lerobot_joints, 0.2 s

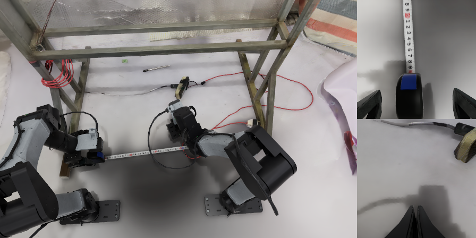R joints 34 89 30 21 6 4, 327 -53 51, 71 35 -62, 45 -89 1, 5. L joints 18 78 50 -71 24 107, 185 240 85, -1 -43 -90, -100 -5 4, 73. Camera -86 -48 826, 47 -3 -88, -6 -100 0
{"right_j1.pos": 33.6, "right_j2.pos": 89.0, "right_j3.pos": 29.7, "right_j4.pos": 21.1, "right_j5.pos": 6.1, "right_j6.pos": 4.0, "right_grip.pos": 5, "left_j1.pos": 18.2, "left_j2.pos": 77.9, "left_j3.pos": 49.6, "left_j4.pos": -70.8, "left_j5.pos": 23.8, "left_j6.pos": 106.7, "left_grip.pos": 75}

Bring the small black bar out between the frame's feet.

{"right_j1.pos": 38.2, "right_j2.pos": 95.9, "right_j3.pos": 31.6, "right_j4.pos": 24.0, "right_j5.pos": 10.8, "right_j6.pos": 8.9, "right_grip.pos": 0, "left_j1.pos": 18.2, "left_j2.pos": 77.9, "left_j3.pos": 49.6, "left_j4.pos": -70.8, "left_j5.pos": 23.8, "left_j6.pos": 106.7, "left_grip.pos": 76}
